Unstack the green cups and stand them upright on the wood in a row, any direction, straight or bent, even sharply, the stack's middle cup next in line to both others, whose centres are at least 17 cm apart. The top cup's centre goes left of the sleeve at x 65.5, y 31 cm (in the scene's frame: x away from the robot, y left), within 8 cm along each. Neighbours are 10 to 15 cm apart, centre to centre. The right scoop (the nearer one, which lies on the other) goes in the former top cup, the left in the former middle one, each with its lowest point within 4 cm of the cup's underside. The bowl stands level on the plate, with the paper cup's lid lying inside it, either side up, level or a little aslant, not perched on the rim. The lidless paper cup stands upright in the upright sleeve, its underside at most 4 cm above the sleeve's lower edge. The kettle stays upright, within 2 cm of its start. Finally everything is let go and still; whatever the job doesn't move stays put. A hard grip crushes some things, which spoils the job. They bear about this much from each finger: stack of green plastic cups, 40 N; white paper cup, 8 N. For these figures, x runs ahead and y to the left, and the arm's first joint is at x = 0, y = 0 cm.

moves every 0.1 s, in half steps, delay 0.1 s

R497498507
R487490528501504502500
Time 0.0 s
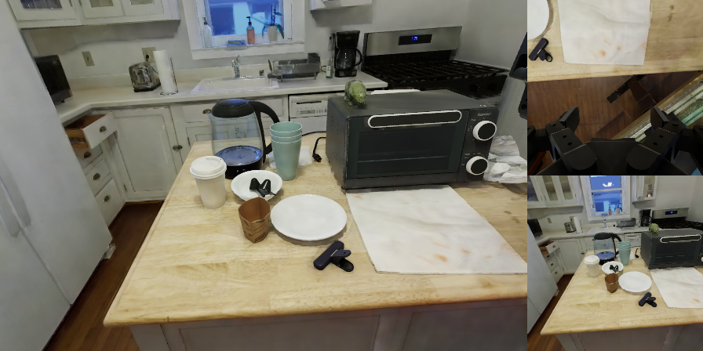C528 R587530328502600498600497498085

R471478562501508502500
R454470595502512503500
R438470624502516503500
R422476647503518505500
R407486669503522505500
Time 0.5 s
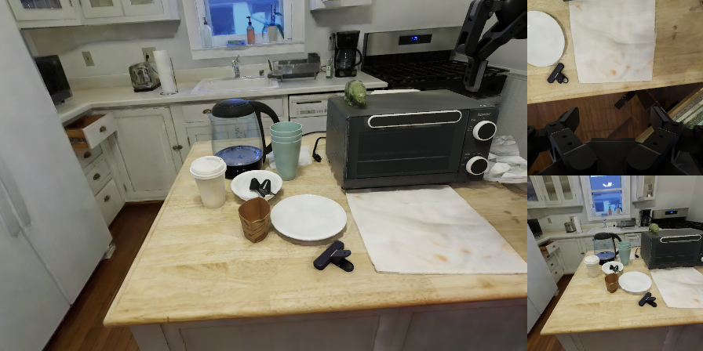C528 R578524347500600500599500490085

R396502681503522508500
R387520689503524508500
R381542691503524508500
R378560686503524508500
R379578673501522509500
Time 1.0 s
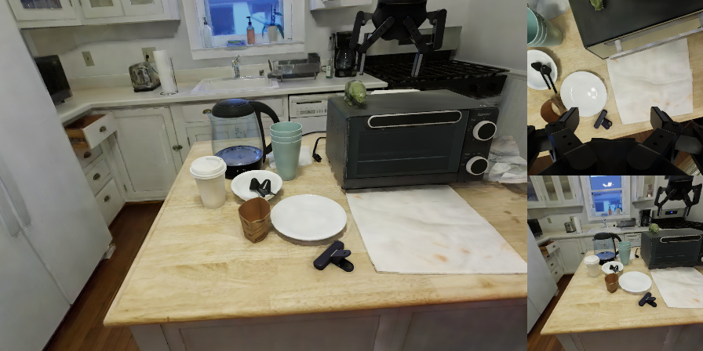C528 R554527390495600504596506472085

R382592656500520507500
R391600633500520507500
R405598610499518506500
R422588585499514506500
R440572561499510503500
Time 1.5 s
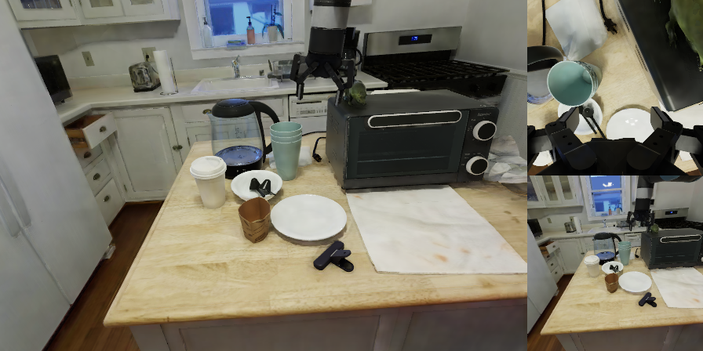C528 R529547422490599506590511457085

R463548534499506503500
R483524514
R495508503
R499504498
R499504498
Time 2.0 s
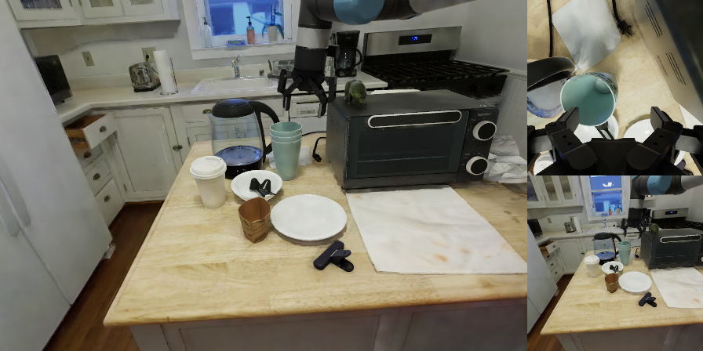C528 R523554429489599506588513454085

R501506497
R499504498
R501504497
hold
hold
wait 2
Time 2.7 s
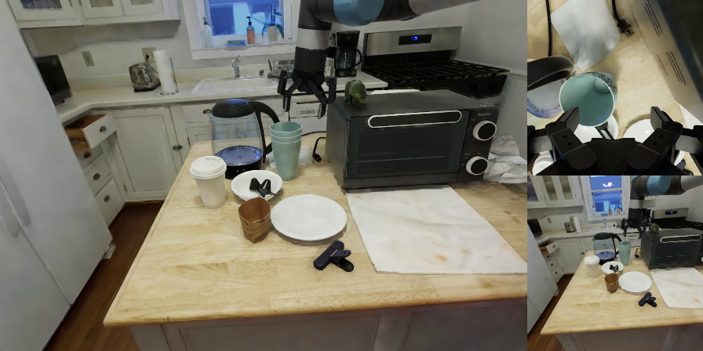C528 R523554429489599506588513454085

R498508501500500500486
R498514501500500500486
R497524502500500500470
R497528502500500500482
R497530502500500500467
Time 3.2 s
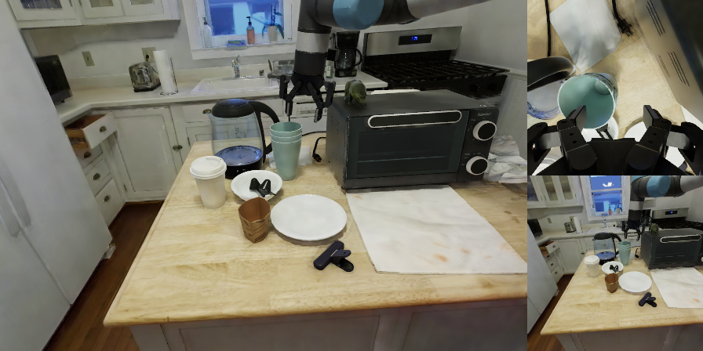C528 R522557429489599506588513454061

R496530501500500500481
R496530501500500500471
R496528501500500500485
R498520501499500498489
R497514499
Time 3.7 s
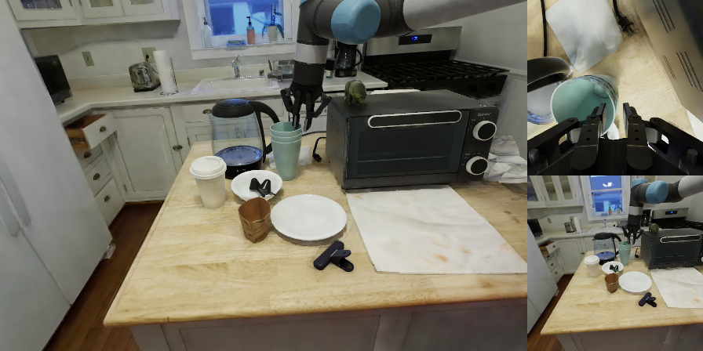C528 R522562429489599507588513454021

R499510498
R500508500
R500506500
R500504500
R500504500
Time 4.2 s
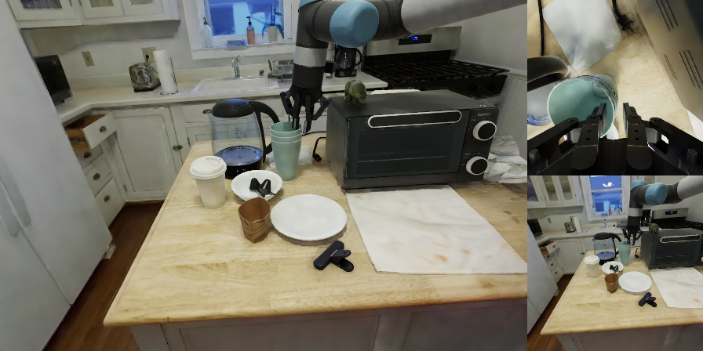C528 R522564429489599506588512454021

R501504502
R499504503
R498504501
R500502500500500500479
R500498500501500502479
R500498500500500500481
R500496500
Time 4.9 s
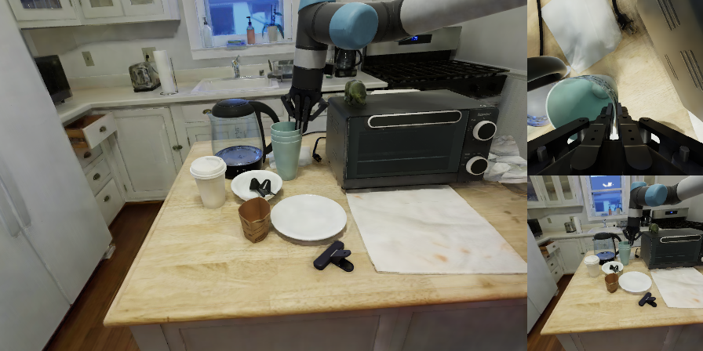C528 R522564429489599506588513454004

R500486500
R500476500
R500446500
R500420500
R500392500
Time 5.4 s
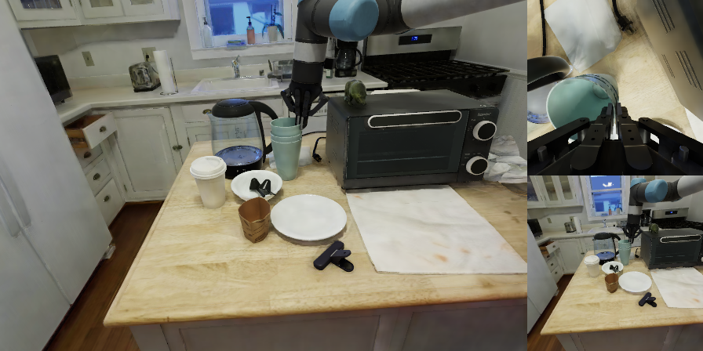C528 R522559429490599505588512454003

R500380500
R499372498
R498372497
R492390477
R487410458
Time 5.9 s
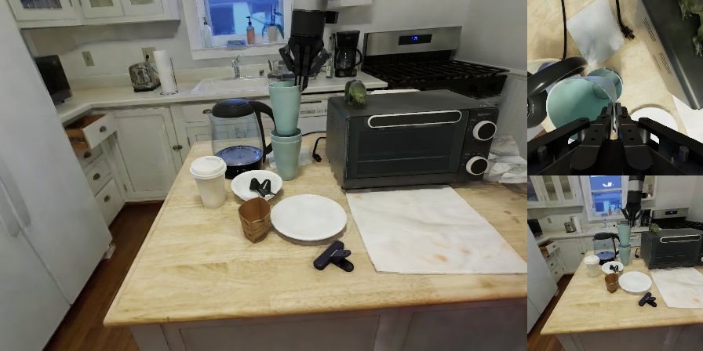C528 R521533429489599505588512454003

R487442458
R491456472
R496478486
R497486492
R499492498
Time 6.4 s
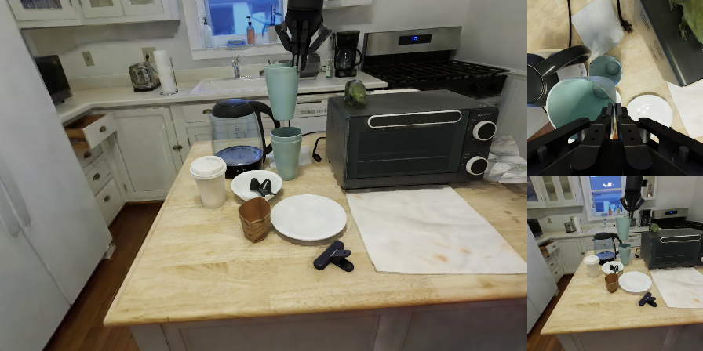C528 R519524423489599505588512454003

R499492498
R499492498
R500494500
hold
hold
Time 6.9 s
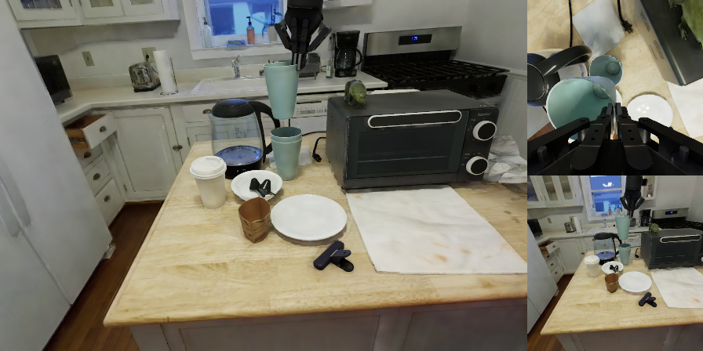C528 R519523422489599506588512454003

hold
hold
R493506490
R473518465500494500497
R444536429500486500497
R420554390501476502497
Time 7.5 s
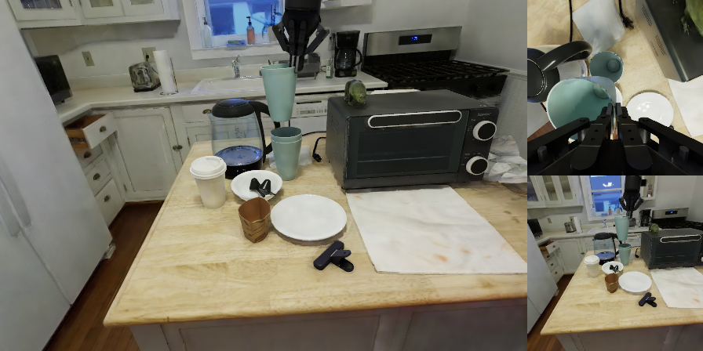C528 R516525419489599506589512456003

R410568351501472502497
R409580321501468502497
R417586301500466500497
R433590288500464500497
R454588288500466500497
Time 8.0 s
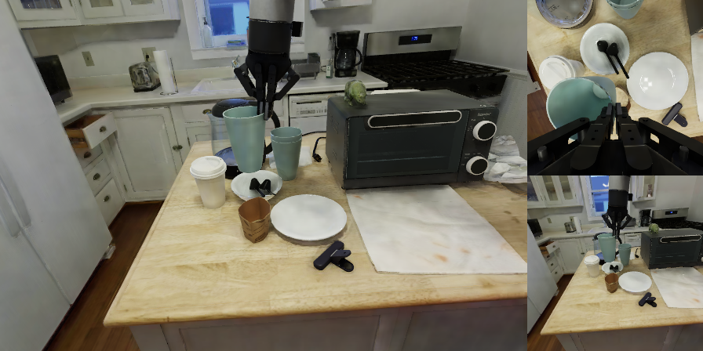C528 R497542382488599503597513477003

R475582298500468500497
R490572325500474500497
R500556361500478500497
R503534414498486501497
R502514463498494501497
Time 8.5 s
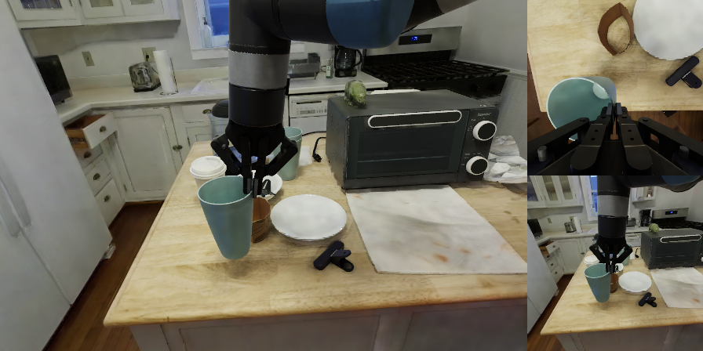C528 R493559342488599500599512499003

R501502490
hold
hold
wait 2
R499508498
R499516498
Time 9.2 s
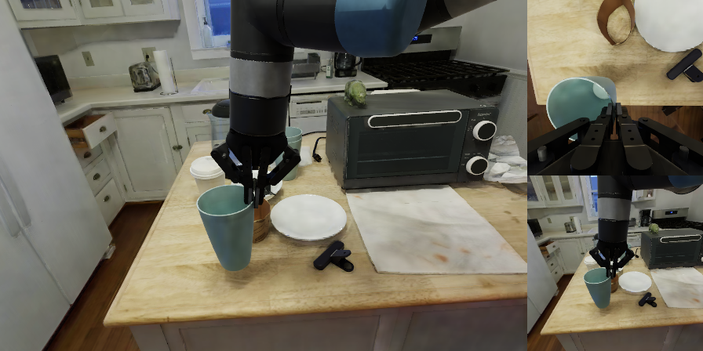C528 R493560339487599500599513500003

R500522500
R500526500
R500530500
R500532500
R500532500
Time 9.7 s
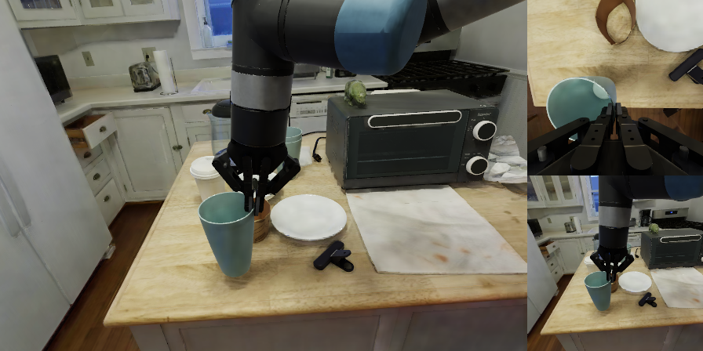C528 R493564339487599500599513500003

R500530500
R502522499
R502520499
R502522499
R500520500
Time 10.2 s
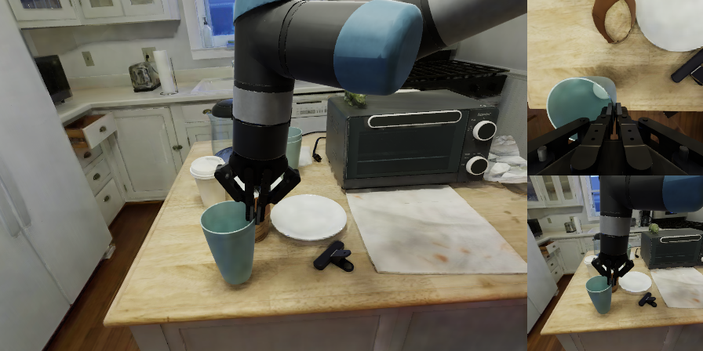C528 R493568339487599500599513500003

R500514500
R500512500
R500512500
R500512500
R502508499500500500518
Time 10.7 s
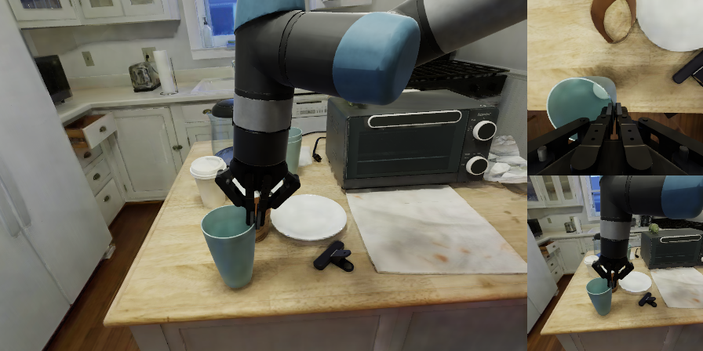C528 R493570339487599500599513500003

R502506499500500500518
R502504499500500500517
R500502500499500498506
R500490500
R500478500
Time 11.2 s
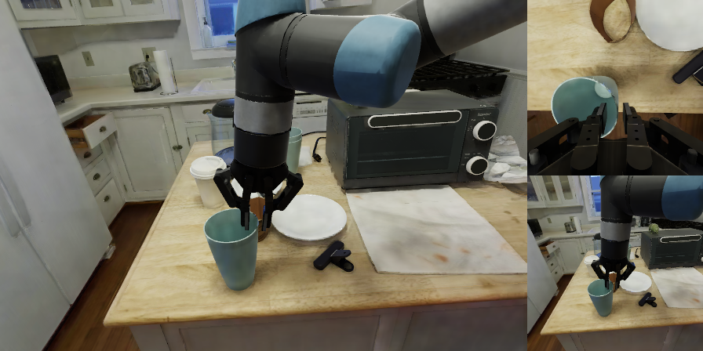C528 R493570339487599500599513500021

R500468500
R498464501
R498474501
R498486501
R498494501
